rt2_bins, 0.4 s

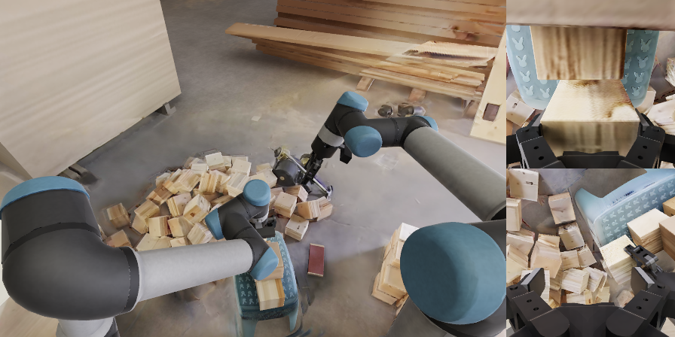R 536 -151 575, -5 36 -93, -92 34 18, 85. L 437 28 391, 17 2 -99, -12 99 0, 71. Camera -71 42 1226, 71 -2 -71, -5 -100 -2

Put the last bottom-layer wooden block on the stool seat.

0 128 128 128 128 128 128 0 127 129 126 128 128 128 162
